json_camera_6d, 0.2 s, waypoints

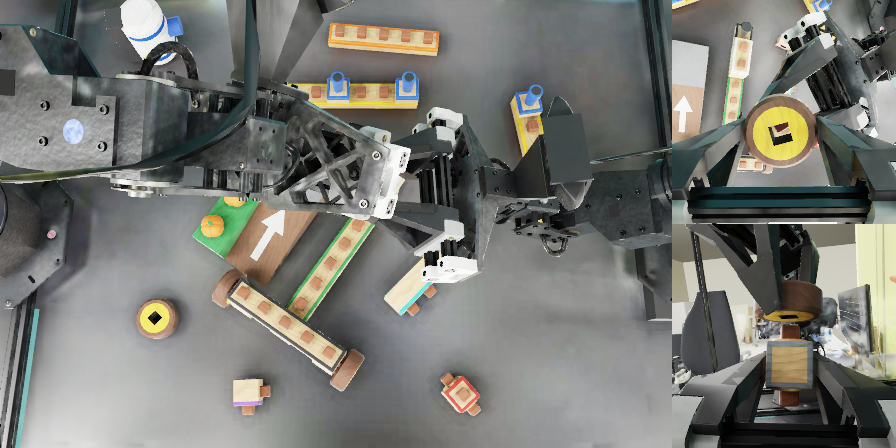R 24 -35 502, -94 -11 -32, -1 -94 35, 31. L 5 -49 457, 46 -4 89, 85 30 -43, 51. Camera 774, -4 -25 -97
{"right": {"position": [0.024, -0.035, 0.502], "rotation": [0.333, -0.333, -0.882, -0.010, -0.937, 0.349], "gripper": 0.031}, "left": {"position": [0.005, -0.049, 0.457], "rotation": [0.253, -0.952, -0.171, 0.850, 0.303, -0.431], "gripper": 0.051}}

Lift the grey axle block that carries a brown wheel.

{"right": {"position": [0.024, -0.035, 0.502], "rotation": [0.333, -0.333, -0.882, -0.012, -0.937, 0.349], "gripper": 0.000}, "left": {"position": [0.007, -0.049, 0.459], "rotation": [0.247, -0.955, -0.166, 0.844, 0.296, -0.447], "gripper": 0.010}}
